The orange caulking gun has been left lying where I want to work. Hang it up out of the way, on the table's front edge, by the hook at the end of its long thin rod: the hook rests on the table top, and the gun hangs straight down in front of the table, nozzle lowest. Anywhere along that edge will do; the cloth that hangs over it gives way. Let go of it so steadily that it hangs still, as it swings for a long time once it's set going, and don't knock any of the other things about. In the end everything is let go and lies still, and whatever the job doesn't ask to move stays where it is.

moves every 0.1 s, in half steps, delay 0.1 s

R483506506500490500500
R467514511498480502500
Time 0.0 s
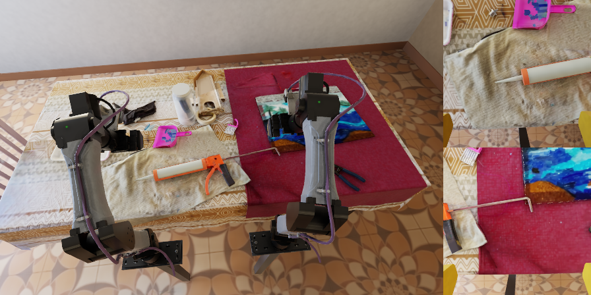C555 R551653368497588547600500507093 L417653355497588547600499508093

R450522517498470502500
R438528522498460504500
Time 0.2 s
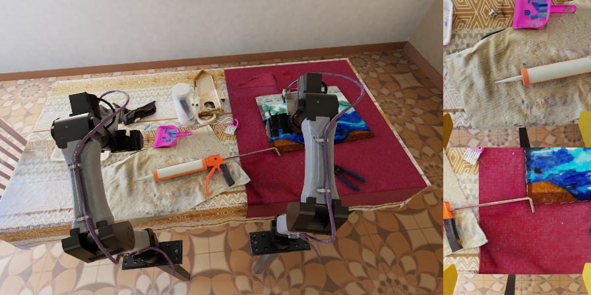C555 R549654368495588546599500511093 L417653355497588547600499508093

R429532525498454504500
R423532526499452506500
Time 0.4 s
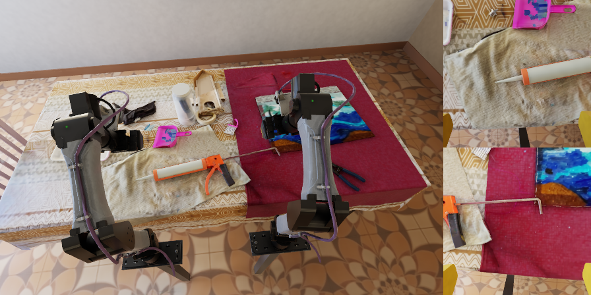C555 R545656370491589544598500520093 L417653355497588547600499508093

R415534528499448506495
R411536527501446508495
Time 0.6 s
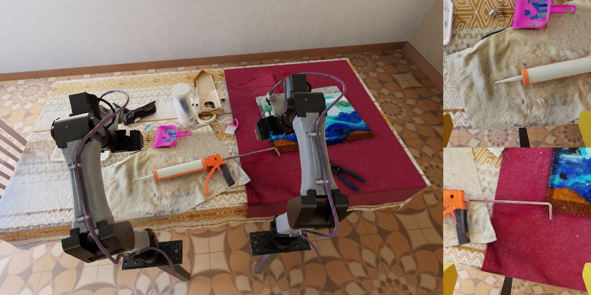C555 R539659372485590542595501531092 L417653355497588547600499508093

R409536525501444508495
R407538523501444508500
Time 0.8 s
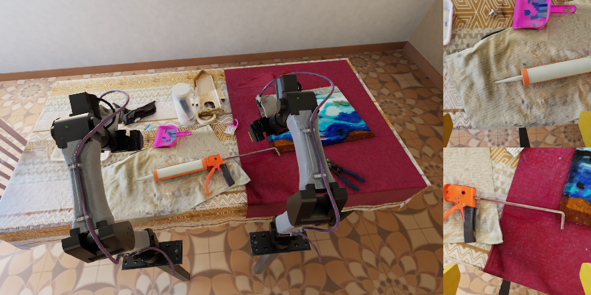C555 R533662373479590538590502543088 L417653355497588547600499508093

R432524517503458506500
R432526515503458508500
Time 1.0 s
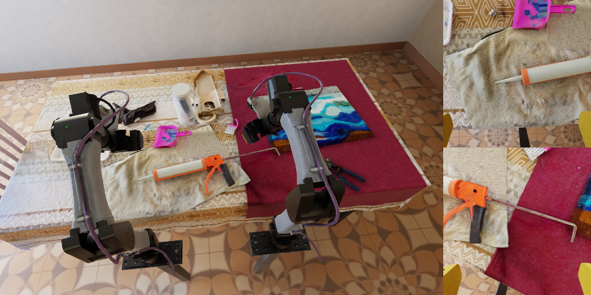C555 R527665375474590535584503554086 L417653355497588547600499508093

R426530515503456508500
R437526510501462508500
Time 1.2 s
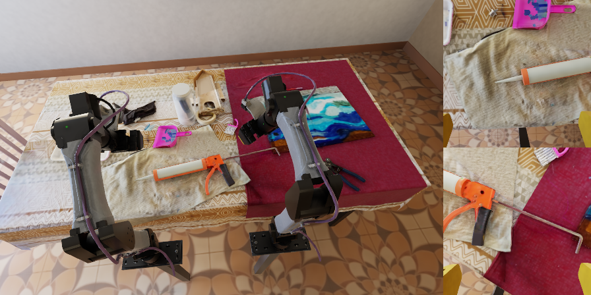C555 R523666376471590533579503561086 L417653355497588547600499508093

R429534509499460508495
R425536509499456508495
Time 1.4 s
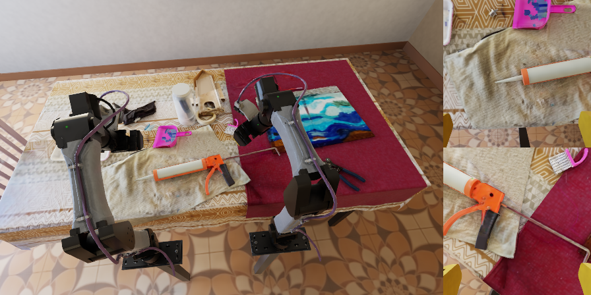C555 R518669377467589530573504568085 L417653355497588547600499508093

R435528506501464508500
R427534505499458508500
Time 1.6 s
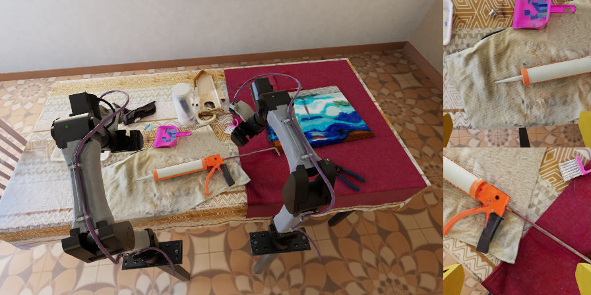C555 R513671378464589527566504575082 L417653355497588547600499508093

R425536505501456508500
R435530504501462508500
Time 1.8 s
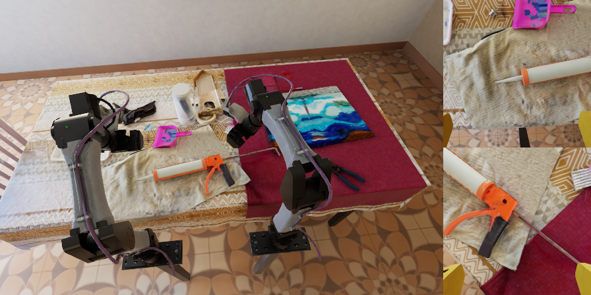C555 R509674379461589523560505580082 L417653355497588547600499508093

R428532501501460510494
R424534500503458510494
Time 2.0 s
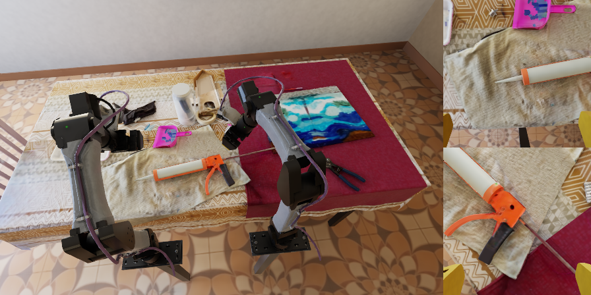C555 R504677379459589519552505585080 L417653355497588547600499508093

R434530499501462510500
R426538497501458510500
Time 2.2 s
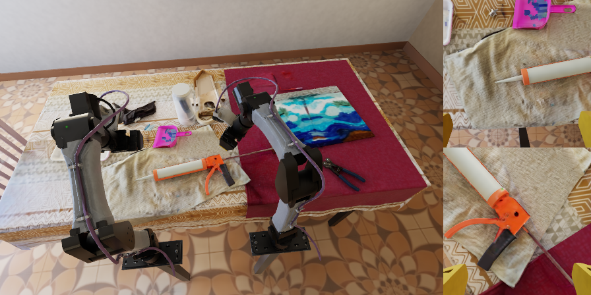C555 R499679380456588516544505590076 L417653355497588547600499508093

R424540496501456510500
R432530497501462510500
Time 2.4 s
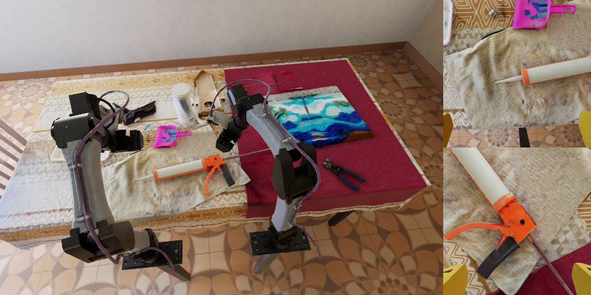C555 R494683380455588512536505593076 L417653355497588547600499508093

R424534494501460512495
R422530496505458515495
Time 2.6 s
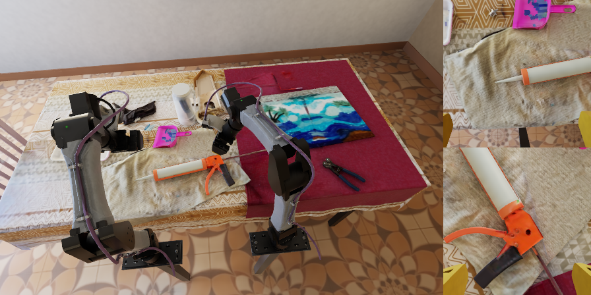C555 R489687379453588507527506596075 L417653355497588547600499508093

R430520497505462515500
R424524496505460515500
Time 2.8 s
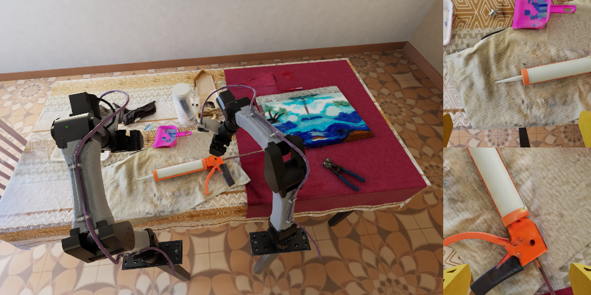C555 R485690379452588503518507598072 L417653355497588547600499508093

R422524496507458515500
R434518497505464515500
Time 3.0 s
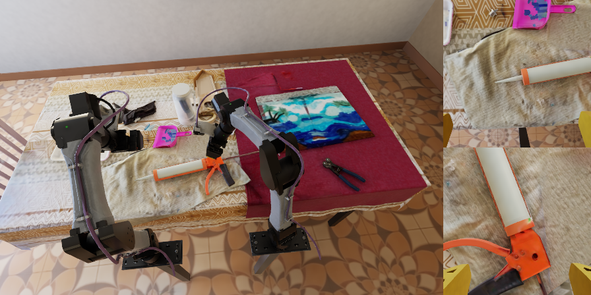C555 R480693379451587500510506599072 L417653355497588547600499508093

R437520492505466515500
R442516492503470514500
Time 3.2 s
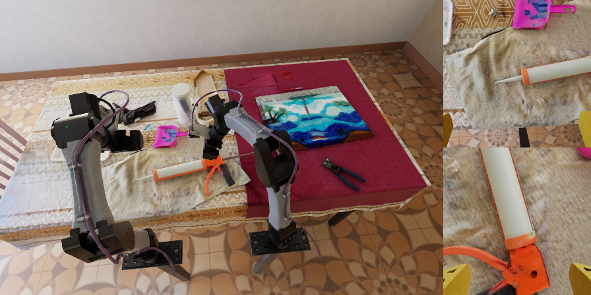C555 R476696378450586496501505600072 L417653355497588547600499508093

R444514492503472514500
R452510493501476512500
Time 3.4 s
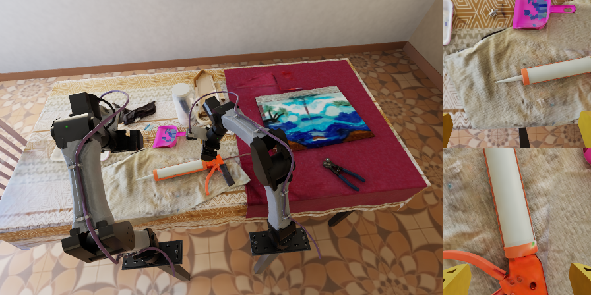C555 R473698378449586494495504600072 L417653355497588547600499508093

R459510492501478512500
R462506494501482512500
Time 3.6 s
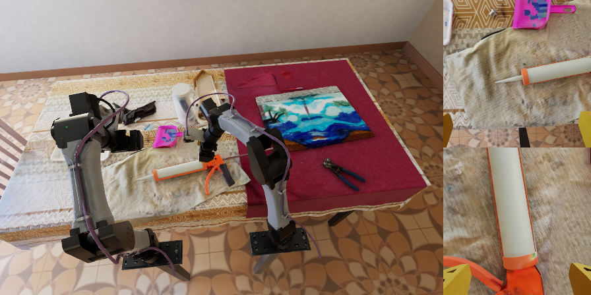C555 R470700378448585492490503599072 L417653355497588547600499508093

R465504492499482510500
R465504492499484510500
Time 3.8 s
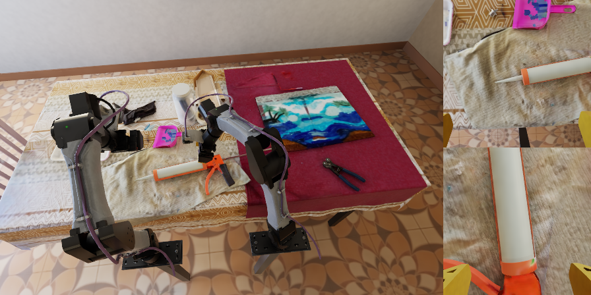C555 R469701378448585492487502599072 L417653355497588547600499508093

R467504491499484510500
R469506489497486510500
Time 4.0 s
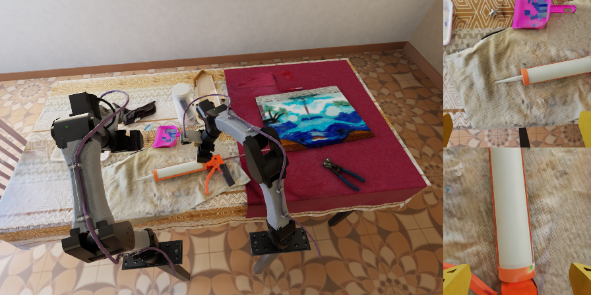C555 R467702378448585491484501599072 L417653355497588547600499508093

R471506491497486510500
R475504491495488508500
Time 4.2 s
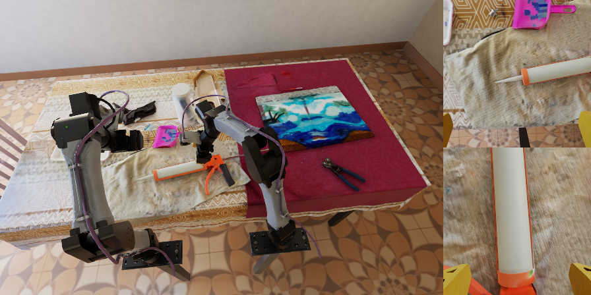C555 R466702377447584490482500598072 L417653355497588547600499508093

R479500492495490508500
R481496492495492508500
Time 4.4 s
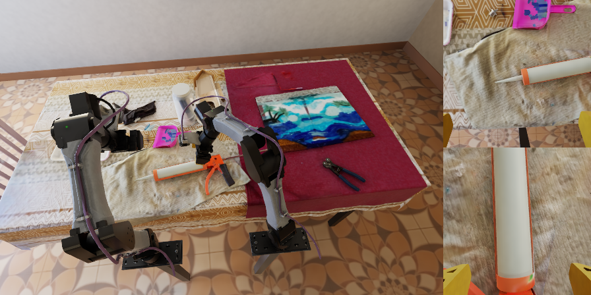C555 R465703377447584489480500598072 L417653355497588547600499508093

R483494490495492508500
R483494490495494508500
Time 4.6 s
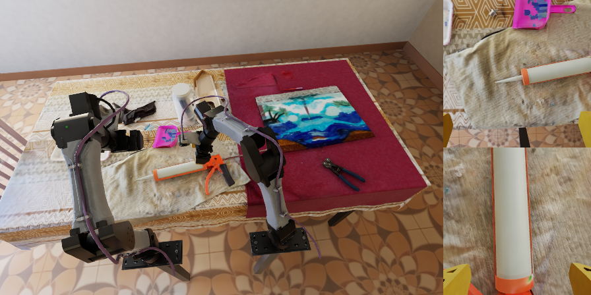C555 R465703378447584489480500598072 L417653355497588547600499508093

R483494490495494508500
R487496491495494506500
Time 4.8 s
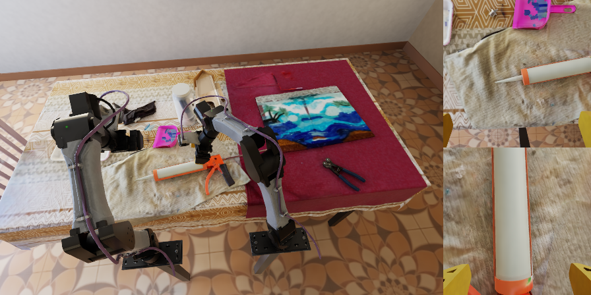C555 R464703377446584489479500598072 L417653355497588547600499508093

R493500493496496504500
R498502496
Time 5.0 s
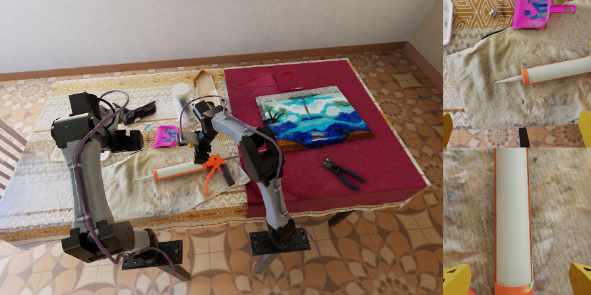C555 R463703377445582487477500597072 L417653355497588547600499508093

R502502496
hold
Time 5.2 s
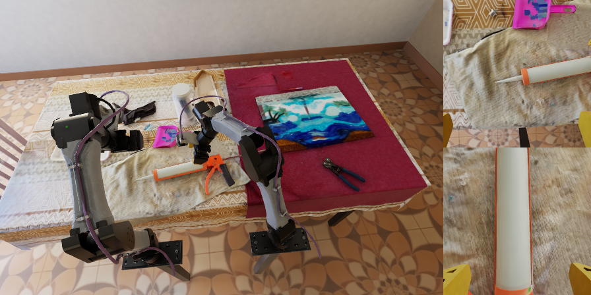C555 R462703377444582487477500597072 L417653355497588547600499508093

hold
hold
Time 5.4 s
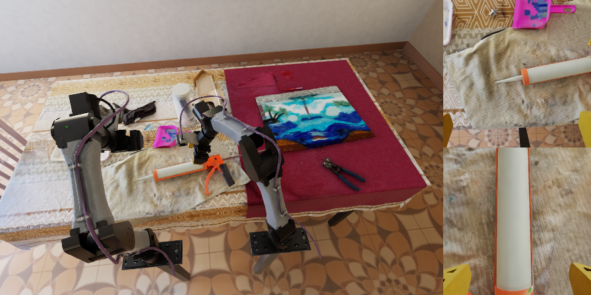C555 R462703377444582486477500597072 L417653355497588547600499508093

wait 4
R506528497
R509554495
R509578493
R506582497
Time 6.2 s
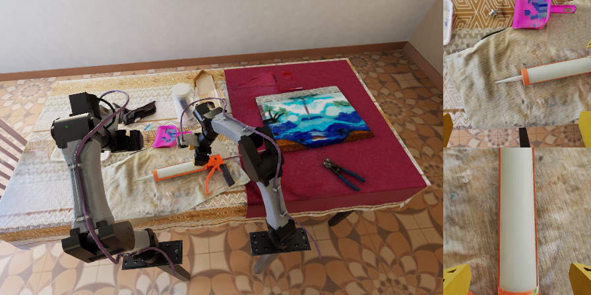C555 R463706375445582485477503597072 L417653355497588547600499508093

R500572504
R497550510508498505500
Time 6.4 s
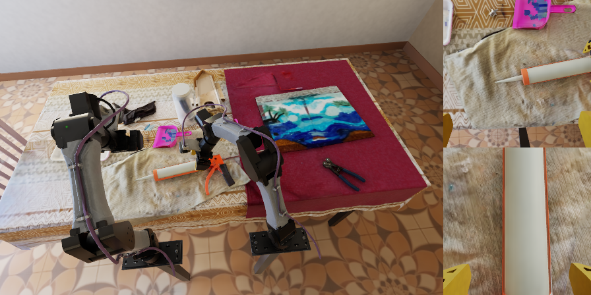C555 R464713374446583483477505597072 L417653355497588547600499508093

R495542510508498505500
R495536510508500505500
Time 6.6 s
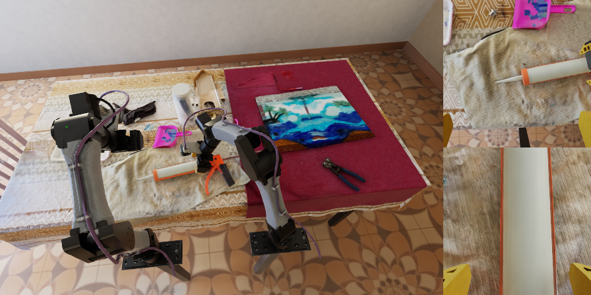C555 R464716374446583483476504597072 L417653355497588547600499508093

R497538506
R500538504
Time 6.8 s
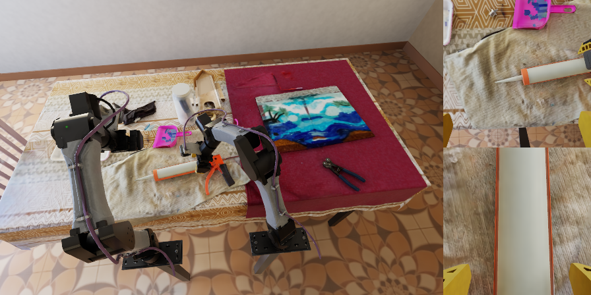C555 R464718374445582484476502597072 L417653355497588547600499508093

R500536504
R500528504
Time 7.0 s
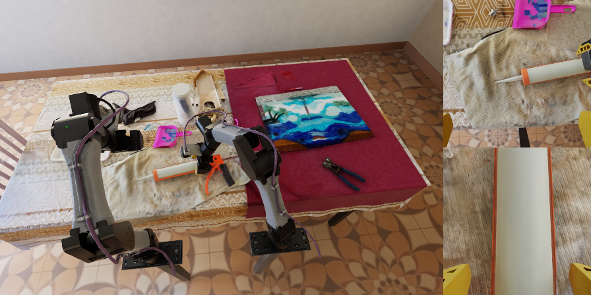C555 R464720374445582485476502597072 L417653355497588547600499508093

R500526502
R502528502
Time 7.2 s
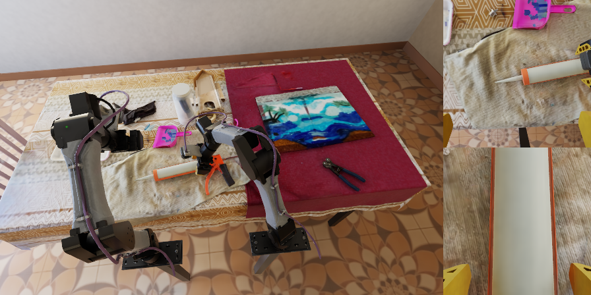C555 R463721375445582485476502597072 L417653355497588547600499508093

R502530500
R502528500
